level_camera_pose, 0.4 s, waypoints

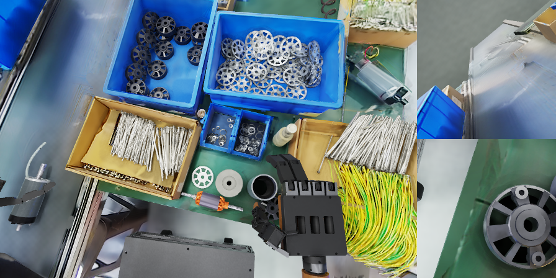R 120 619 -5, -35 92 15, -58 -9 -81, 111, tips -94 -60 160, -148 -175 145, -124 -197 143, -37 -91 43, -19 -109 35. L -633 591 87, 8 38 92, 100 -1 -8, 151, tips -94 46 167, -183 207 116, -160 232 111, -37 91 43, -18 109 36. Camera 766, -7 97 23, 100 7 0
R530655249465592515442491419111t500500500i500500500m500500500r500500500l500500500 L342648272508538592600499492151t500500500i500500500m500500500r500500500l500500500

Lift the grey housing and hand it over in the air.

R530668249468594513441491419110m501501500r500500499l500500499 Lr500500499
